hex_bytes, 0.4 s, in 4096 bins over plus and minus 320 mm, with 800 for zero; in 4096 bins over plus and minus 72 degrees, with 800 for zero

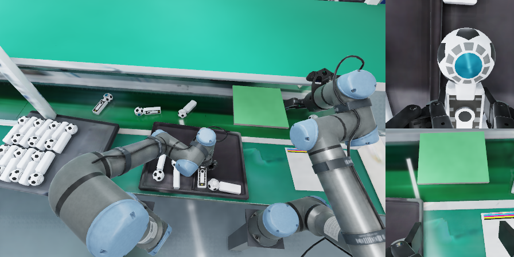R 438 621 534, 3 88 48, 100 1 -8, 87. L 67 965 414, 1 100 -1, 100 -1 -5, 43. Camera 1039, 2 82 57, 100 -2 0

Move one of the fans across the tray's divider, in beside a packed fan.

800800800800800800015803800838800800800F9F
